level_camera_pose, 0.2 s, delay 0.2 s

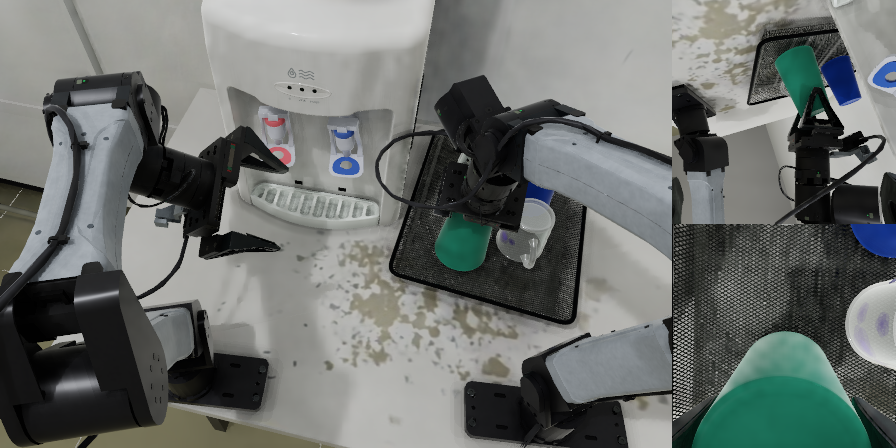R 198 610 452, 10 94 34, 96 0 -28, 62. L -74 511 385, 80 59 11, 8 -29 95, 98. Camera 719, 0 82 58, 100 0 0
R549653363510594534596500472062 L481628346580559511508471595098

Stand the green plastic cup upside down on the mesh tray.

R549655364509593535596501472057
